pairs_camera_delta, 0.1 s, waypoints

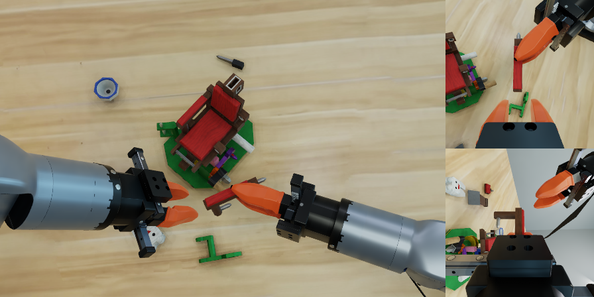R 24 59 526, -91 -26 33, -17 -48 -86, 14. L -46 70 493, 61 17 78, 39 79 -47, 24. Camera 756, 0 -30 -95

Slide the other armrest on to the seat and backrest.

R: position x=-6 y=+0 z=-6 rotation rx=+1.4 ry=-0.3 rz=-0.2 grip=-14 | L: position x=+0 y=+0 z=+0 rotation rx=+0.2 ry=-0.6 rz=-0.2 grip=+1
